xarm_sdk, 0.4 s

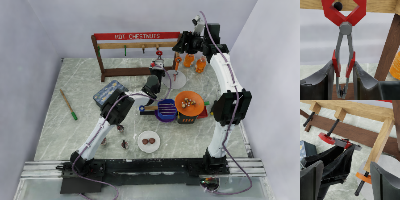R 530 -169 304, 70 58 -42, 44 -81 -38, 59. L 558 -77 172, 95 -14 27, -17 -98 10, 22. Camera -175 17 953, 52 -4 -85, -2 -100 3
right.set_servo_cartesian([530.2, -168.8, 304.3, -137.6, -55.4, -8.6])
right.set_gripper_position(567)
left.set_servo_cartesian([557.8, -77.2, 172.2, 20.6, -73.3, 150.5])
left.set_gripper_position(215)

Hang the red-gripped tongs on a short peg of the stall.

right.set_gripper_position(572)
left.set_servo_cartesian([578.6, -69.8, 158.6, 18.5, -74.7, 152.5])
left.set_gripper_position(0)
